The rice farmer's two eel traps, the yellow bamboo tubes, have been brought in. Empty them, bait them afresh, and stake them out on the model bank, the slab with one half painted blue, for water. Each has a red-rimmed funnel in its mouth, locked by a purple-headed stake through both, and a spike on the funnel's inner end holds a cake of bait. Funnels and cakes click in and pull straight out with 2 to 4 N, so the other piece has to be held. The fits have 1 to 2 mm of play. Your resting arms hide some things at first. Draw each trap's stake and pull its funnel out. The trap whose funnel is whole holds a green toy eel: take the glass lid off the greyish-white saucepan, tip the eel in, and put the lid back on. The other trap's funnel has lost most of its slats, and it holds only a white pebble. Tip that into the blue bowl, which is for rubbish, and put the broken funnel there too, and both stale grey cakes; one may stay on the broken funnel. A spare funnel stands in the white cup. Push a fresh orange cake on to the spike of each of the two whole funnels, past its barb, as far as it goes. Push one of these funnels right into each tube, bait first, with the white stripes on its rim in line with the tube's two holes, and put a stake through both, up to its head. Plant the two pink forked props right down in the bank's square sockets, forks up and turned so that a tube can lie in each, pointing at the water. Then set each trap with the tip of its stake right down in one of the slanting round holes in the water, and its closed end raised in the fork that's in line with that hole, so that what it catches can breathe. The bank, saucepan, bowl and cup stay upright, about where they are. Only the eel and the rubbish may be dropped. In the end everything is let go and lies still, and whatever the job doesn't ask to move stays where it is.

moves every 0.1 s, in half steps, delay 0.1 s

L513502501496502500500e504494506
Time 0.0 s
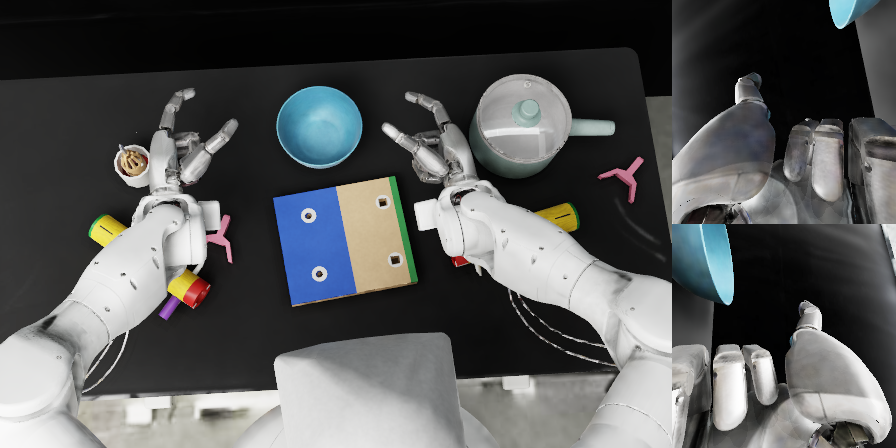C574 R524787369410499544466438429095e604743276 L454780371570505571434542562099e408732259

L544510503487510501500e512480522
L578518506475518503500e526462541
L594520502465524507500e536442554
L587520495462524514500e542426554
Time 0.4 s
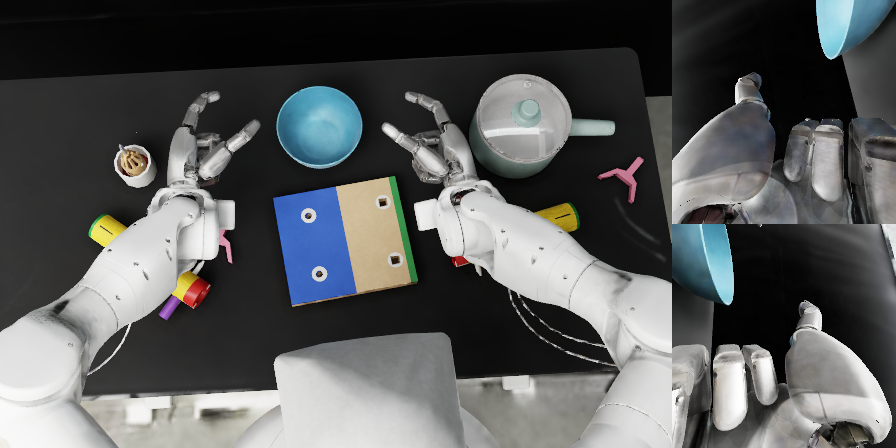C574 R524787369410499544466438429095e604743276 L468785371578520560440552561099e413725265

L562518491461520521500e545418549
L532512490466514525500e542420539
L508506490475508524500e535432525
L498500495485504515500e522458514
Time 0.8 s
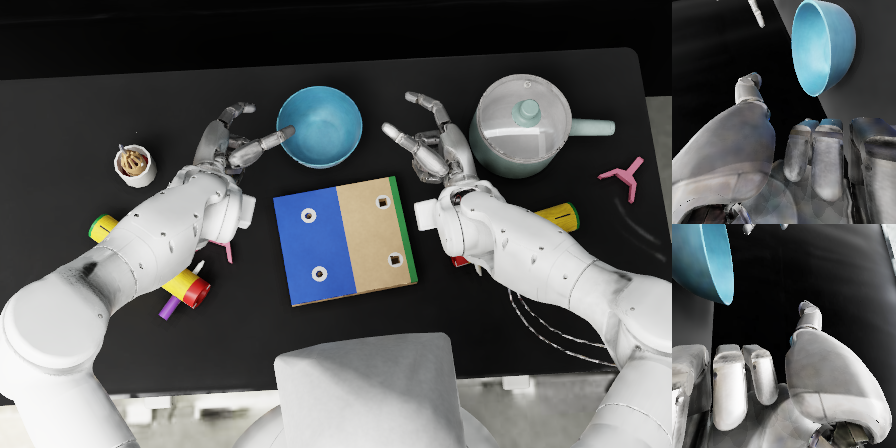C574 R524787369410499544466438429095e604743276 L475790368577546543437557553099e420712273

L500498500495502507500e508484506
hold
hold
hold
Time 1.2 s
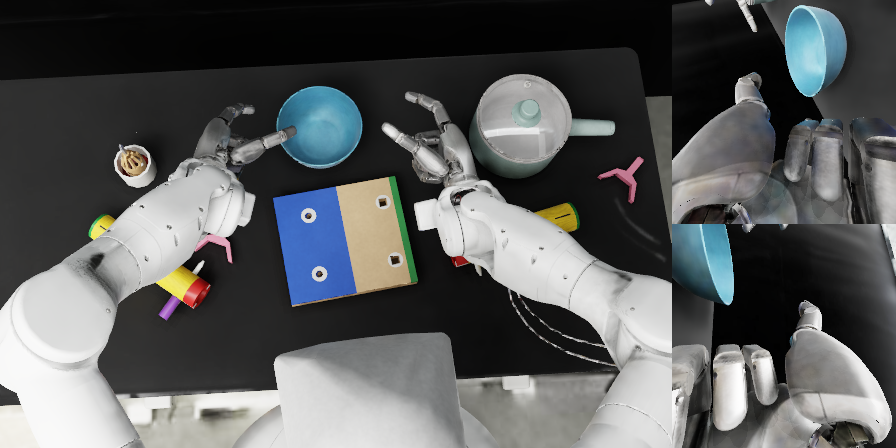C574 R524787369410499544466438429095e604743276 L475790368576549542436556552099e423707275

hold
L506510490494502504500e507496503
L522536468486504514500e527484513
L533564440475508529500e553470524
L521580418465510542500e575458529
L485578410464506555500e589450526
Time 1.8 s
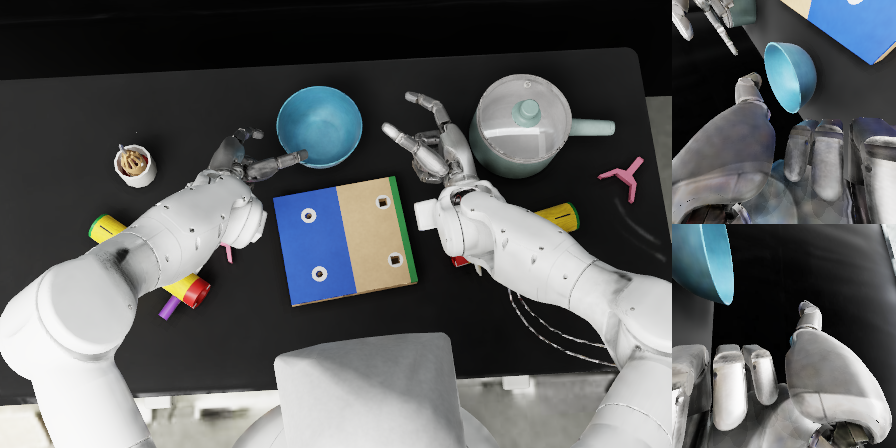C574 R524787369410499544466438429095e604743276 L479801358569566530429553546099e430703278

L443560414469500565500e598446519
L409532428476496568500e598446510
L392500447485492563500e588452502
L401480468492490551500e571462497
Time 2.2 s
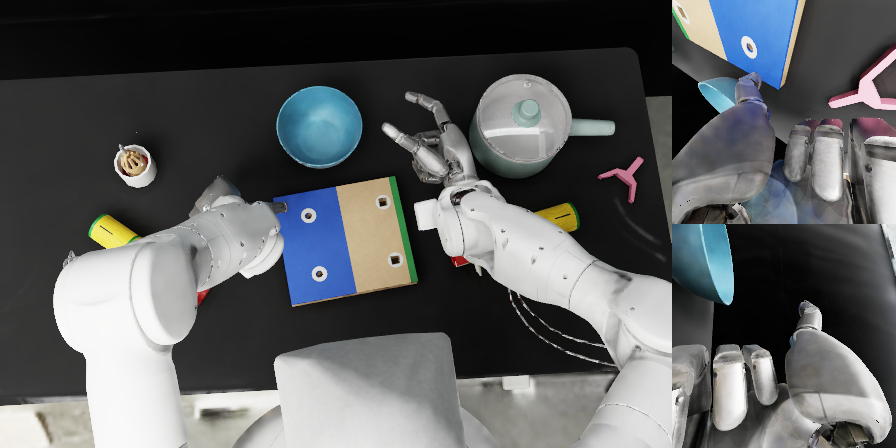C574 R524787369410499544466438429095e604743276 L463812341530594514410524536099e448693282

L437480485498492532500e543478496
L478490495499498513500e516492498
L496498498
L500498500
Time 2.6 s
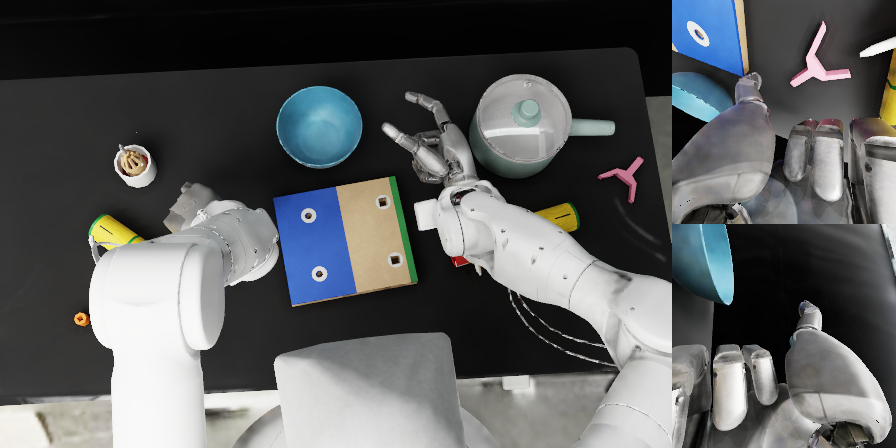C574 R524787369410499544466438429095e604743276 L452810337510599512405506531099e457689281

hold
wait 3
L501512503500500500460
L503524503500500500460
L504530502500502500462
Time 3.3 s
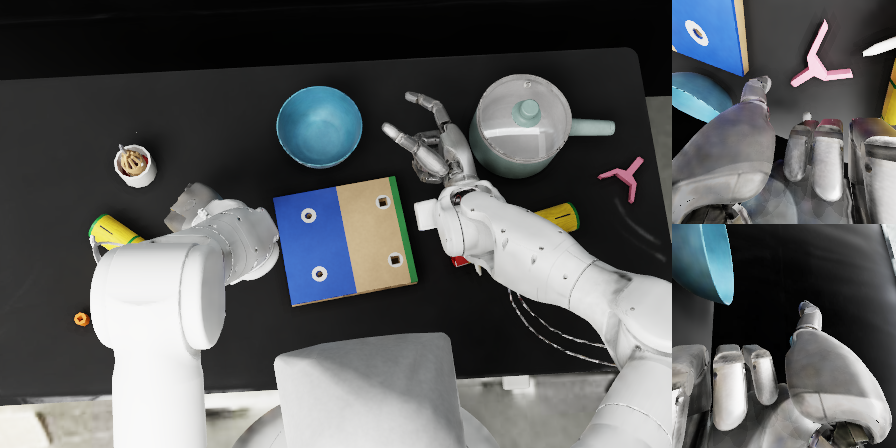C574 R524787369410499544466438429095e604743276 L452811338510599512405506531066e457690282

L504530502500502500481
L506528502500500500492
L506528502
L504522502
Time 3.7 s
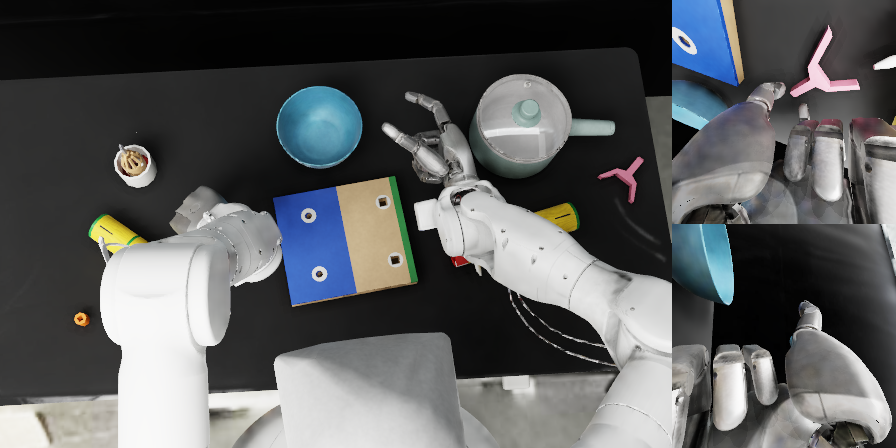C574 R524787369410499544466438429095e604743276 L453818338511599512405506532035e457696283

L500514500500502500479
L500510500500502500479
L500506500500500500483
L500502500500500500493e489504500
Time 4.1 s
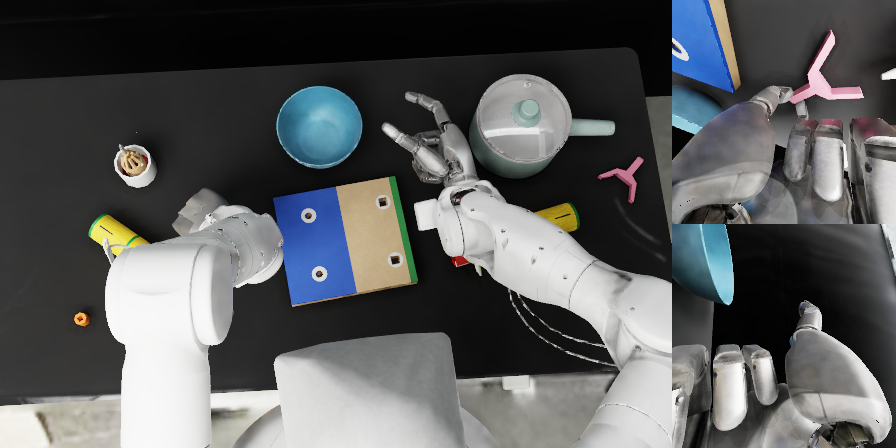C574 R524787369410499544466438429095e604743276 L453820338511599512406506533010e457698283

Le489502500
hold
hold
L500488500
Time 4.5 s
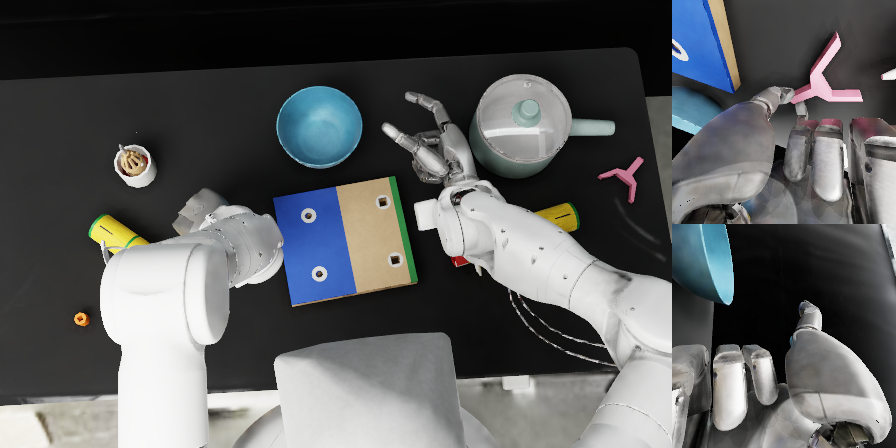C574 R524787369410499544466438429095e604743276 L453820338511599512406506533010e456698283

L500476500
L499470502
L499472502
L502470501
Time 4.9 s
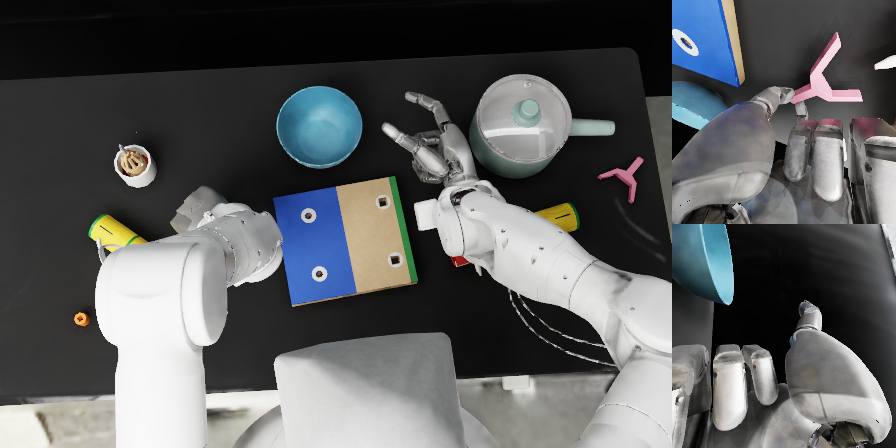C574 R524787369410499544466438429095e604743276 L453815338510599512406506533010e456694282

L502470501
L499470502
L499478502
L500488500
